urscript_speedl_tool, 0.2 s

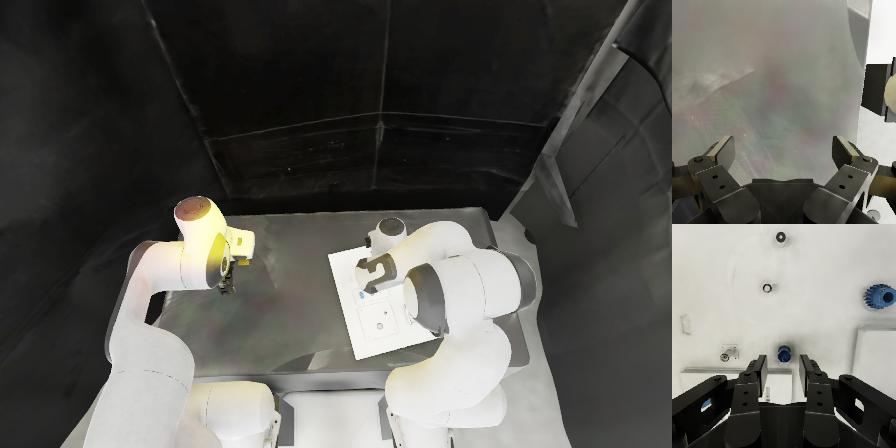R 133 1180 508, 0 100 -1, 97 1 26, 30. L -297 911 400, -2 100 1, 3 1 -100, 85. Camera 1222, -2 85 52, 100 2 0

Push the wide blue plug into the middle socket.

speedl(in_tool([0.000, 0.003, 0.001, 0.00, 0.00, 0.00]), a=5) # right
rq_move(165) # right
speedl(in_tool([0.000, 0.000, 0.000, 0.00, 0.00, 0.00]), a=5) # left
rq_move(0) # left
